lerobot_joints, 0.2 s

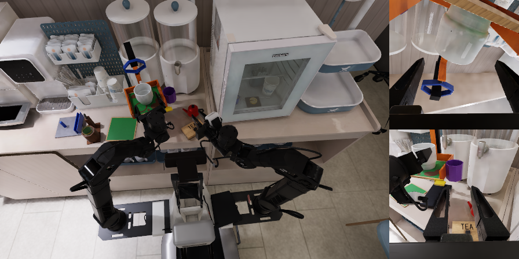R joints 52 88 -39 -49 -22 -1, 292 -60 265, 86 50 0, 50 -86 0, 28. L joints -45 107 -56 -50 64 160, 397 140 246, 95 31 -1, -30 90 -32, 93. Camera -162 -17 917, 51 -4 -86, -10 -100 -2
{"right_j1.pos": 52.3, "right_j2.pos": 88.0, "right_j3.pos": -38.6, "right_j4.pos": -49.4, "right_j5.pos": -22.2, "right_j6.pos": -0.7, "right_grip.pos": 28, "left_j1.pos": -45.4, "left_j2.pos": 106.6, "left_j3.pos": -56.5, "left_j4.pos": -50.4, "left_j5.pos": 63.6, "left_j6.pos": 159.8, "left_grip.pos": 93}

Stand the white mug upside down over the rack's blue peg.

{"right_j1.pos": 52.3, "right_j2.pos": 88.0, "right_j3.pos": -38.6, "right_j4.pos": -49.4, "right_j5.pos": -22.2, "right_j6.pos": -0.7, "right_grip.pos": 26, "left_j1.pos": -46.3, "left_j2.pos": 108.3, "left_j3.pos": -56.7, "left_j4.pos": -52.2, "left_j5.pos": 65.5, "left_j6.pos": 161.8, "left_grip.pos": 93}
